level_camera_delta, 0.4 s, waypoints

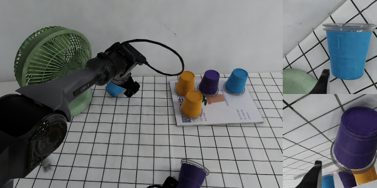R 102 495 143, 12 72 69, -87 -26 42, 97. L -89 488 499, -14 83 53, 73 45 -51, 83. Camera 584, -2 74 67, 100 3 0

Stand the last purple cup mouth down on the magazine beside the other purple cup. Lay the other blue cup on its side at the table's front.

R507531522501501500501 L489530525502500501499
